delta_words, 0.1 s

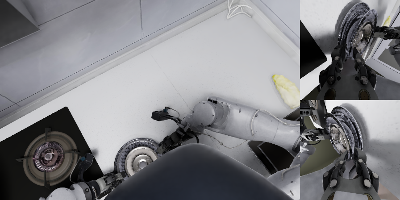R 42 886 154, -62 68 -38, 58 73 36, 17. L -106 889 64, 64 66 39, 56 -75 35, 17. Camera 938, 0 93 38, 100 0 0

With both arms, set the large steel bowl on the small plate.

R right 9 up 10 away 6 tipaway 0 open 1 L left 8 up 10 near 5 tipaway 0 open 1
